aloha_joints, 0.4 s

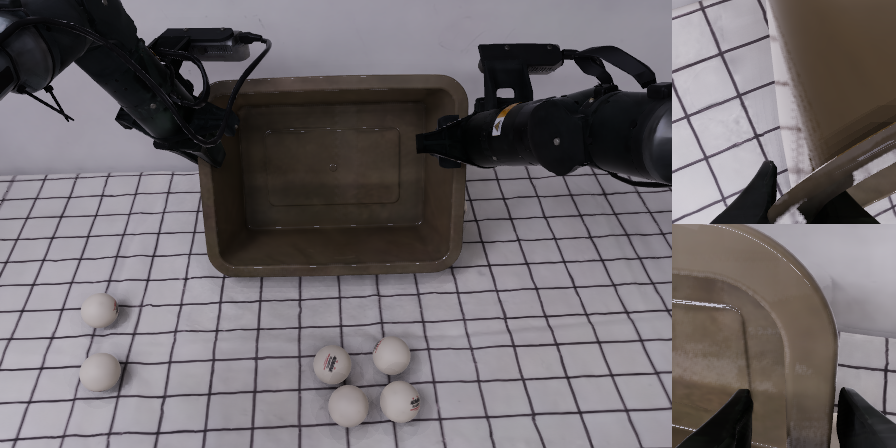R joints 20 116 -82 -2 10 11, 527 -103 145, 71 26 -65, 24 -96 -13, 35. L joints -7 128 -116 -20 64 19, 518 178 142, 28 -30 -91, -36 -91 19, 13. Camera 18 23 549, 69 2 -73, 0 -100 -2
[-0.115, 2.232, -2.028, -0.354, 1.121, 0.329, 0.13, 0.342, 2.019, -1.434, -0.026, 0.173, 0.195, 0.35]

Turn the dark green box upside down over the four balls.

[-0.115, 2.232, -2.026, -0.355, 1.117, 0.330, 0.00, 0.272, 2.227, -2.014, 0.219, 0.978, -0.122, 0.35]
